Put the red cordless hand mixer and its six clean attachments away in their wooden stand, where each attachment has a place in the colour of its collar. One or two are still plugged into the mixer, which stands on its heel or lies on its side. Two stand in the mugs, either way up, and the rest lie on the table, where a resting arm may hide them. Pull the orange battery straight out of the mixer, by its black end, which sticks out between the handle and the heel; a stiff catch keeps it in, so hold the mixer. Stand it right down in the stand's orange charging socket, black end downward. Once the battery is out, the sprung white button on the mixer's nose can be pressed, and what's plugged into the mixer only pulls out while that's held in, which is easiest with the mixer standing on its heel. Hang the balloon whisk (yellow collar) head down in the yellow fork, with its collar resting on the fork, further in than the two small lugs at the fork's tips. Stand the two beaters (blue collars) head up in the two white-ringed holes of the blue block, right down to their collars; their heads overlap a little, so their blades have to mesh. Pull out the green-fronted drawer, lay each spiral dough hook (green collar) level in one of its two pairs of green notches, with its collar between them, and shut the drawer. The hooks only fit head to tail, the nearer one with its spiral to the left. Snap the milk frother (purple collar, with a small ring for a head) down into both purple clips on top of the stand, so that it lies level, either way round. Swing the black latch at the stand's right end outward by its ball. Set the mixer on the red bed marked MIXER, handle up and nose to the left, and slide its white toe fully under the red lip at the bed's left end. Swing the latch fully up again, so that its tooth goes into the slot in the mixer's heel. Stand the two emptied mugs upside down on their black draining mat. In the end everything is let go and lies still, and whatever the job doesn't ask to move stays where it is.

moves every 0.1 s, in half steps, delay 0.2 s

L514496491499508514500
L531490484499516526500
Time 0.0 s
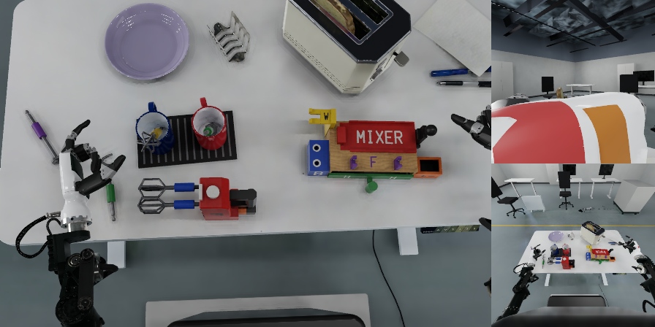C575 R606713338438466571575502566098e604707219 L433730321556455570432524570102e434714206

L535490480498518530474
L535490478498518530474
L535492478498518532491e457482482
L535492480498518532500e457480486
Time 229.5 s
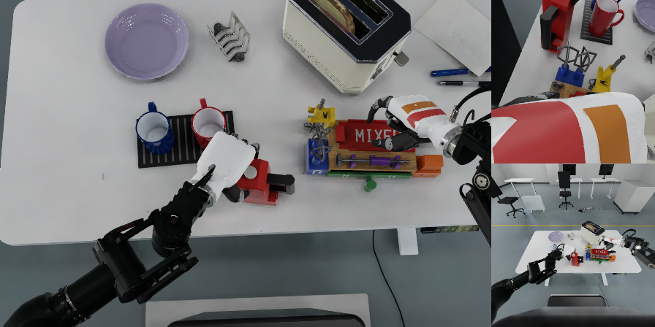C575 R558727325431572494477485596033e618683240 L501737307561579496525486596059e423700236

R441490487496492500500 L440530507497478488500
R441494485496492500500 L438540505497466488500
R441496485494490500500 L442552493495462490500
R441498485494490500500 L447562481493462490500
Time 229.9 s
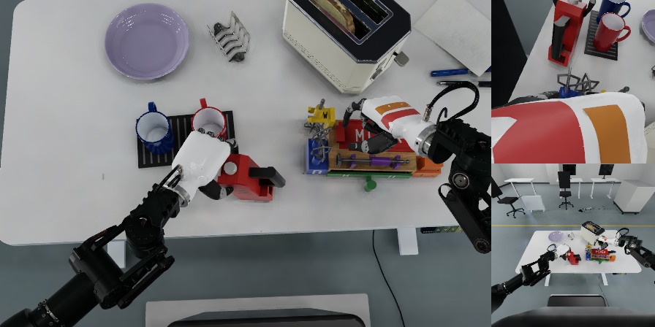C575 R547725323431572489473488595033e615685244 L493738309570571503514482597059e419700231

R500500500500500500500 L500500500500500500500
R500500500500500500500 L500500500500500500500
R496502500 L504492506504490494500
R488498497 L496510496498492498500
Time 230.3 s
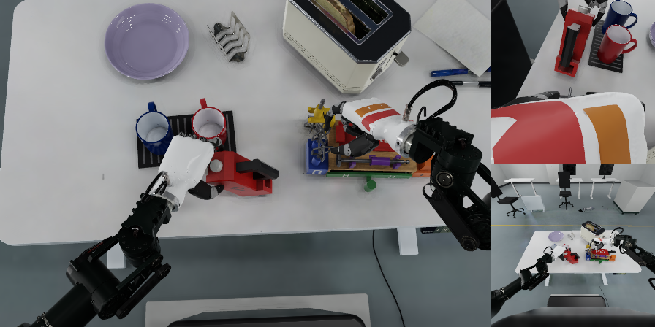C575 R541725321431571485469490595033e612686246 L489739311572568512503480598059e418702226

L506500496
hold
L502502498
L502502498
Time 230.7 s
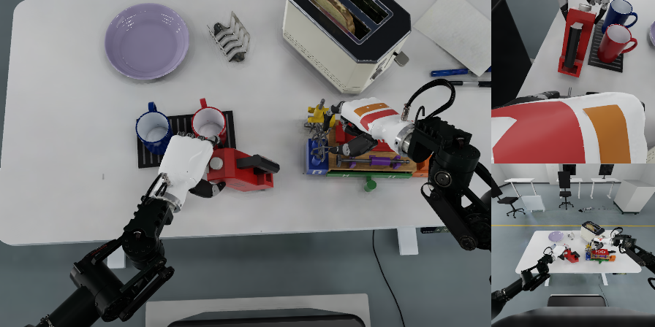C575 R540725321432571485469491595033e611686247 L489738311573567516498479598059e419703225

R488504497498498498500 L488510497498500498500
R478506495498496498500 L476516499498500496500
R468502492498494498500 L462522498498492494500
R464502490496494498500 L460524496496486492500
R460502490496492498500 L459534488496480494500
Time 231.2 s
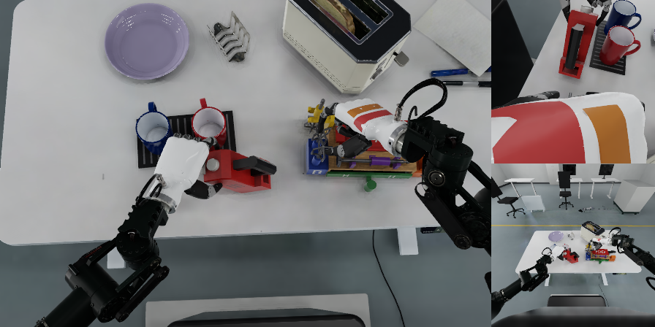C575 R537726320433572483467492594033e609686248 L486740311575565516497479598059e418703223

R460502490498492498500 L459544482496476494500
R462504490498492498500 L469554470494474494500
R462508490498492498500 L478562463492474494500
R462508490498492498500 L492564458494476492500
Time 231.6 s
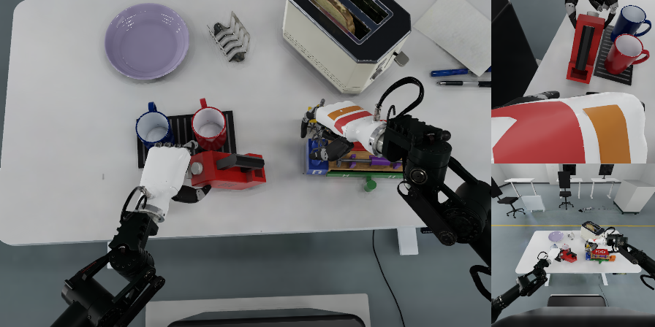C575 R528726317435573477461495592033e604687252 L478745309575558530478479595059e419706215

R462508490498492496500 L498562458496478492500e541526452
R464508490500492496500 L506560462494482494500
R463508488500492496500 L506554468496482494500
R465510488498492496500 L507546472498486496500
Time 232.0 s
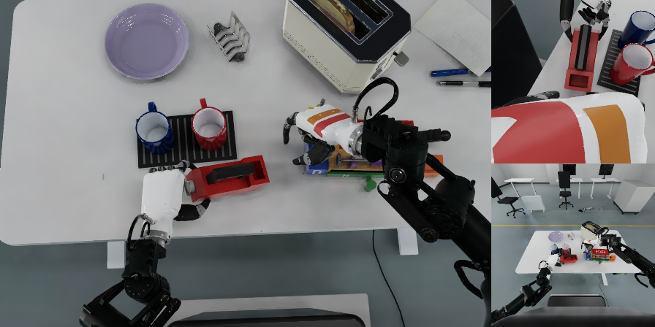C575 R520728315439574472456497590033e599688255 L477755303573554542461482590060e426710207

R468510490498490496500e483488517 L507542476498492496500
R478506493500494498500e491486514 L505530484
R484504495502496498500 L503526488498498500500
R484506495500494498500 L505524490
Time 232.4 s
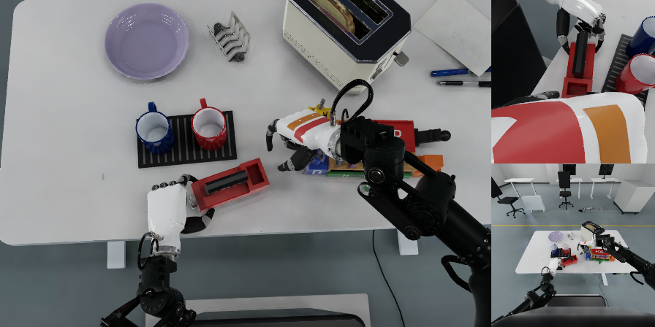C575 R514730313442575468451499587033e596687258 L478761300571551548454482587060e431713204

R484504495 L505522490498500498500
R486502495500496498500 L502518492
R488504495 L502516492
R488504497500496498500 L502514492498500500514
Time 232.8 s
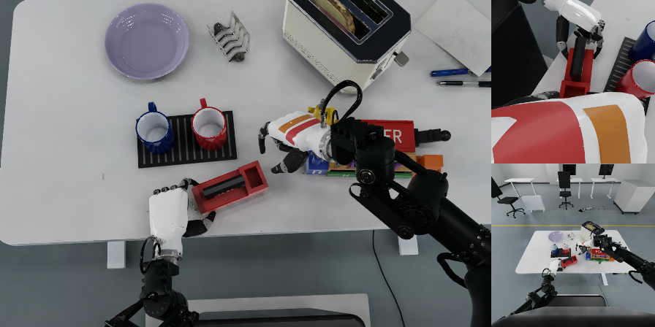C575 R511731312444576467449500586033e594687259 L478764299571550549453482586059e433713204

R488504497 L500514492
R490502497 L500512492498500502495
L500508494498500500495
Re502492504 L500510494496500500495
